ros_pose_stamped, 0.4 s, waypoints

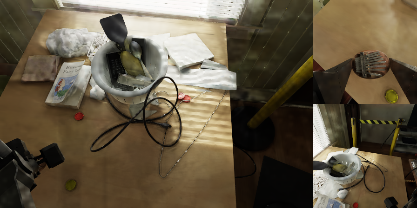R 282 393 77, 33 35 -88, 64 -77 -7, 67. Camera 152 2 765, 49 6 -87, 12 -99 0
pose: {position: {x: 0.2821, y: 0.3930, z: 0.0771}, orientation: {x: -0.913, y: -0.322, z: -0.221, w: 0.116}}
gripper: {position: 0.0670}

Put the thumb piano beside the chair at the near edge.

pose: {position: {x: 0.2748, y: 0.4968, z: 0.0643}, orientation: {x: -0.859, y: -0.439, z: -0.229, w: 0.134}}
gripper: {position: 0.0619}
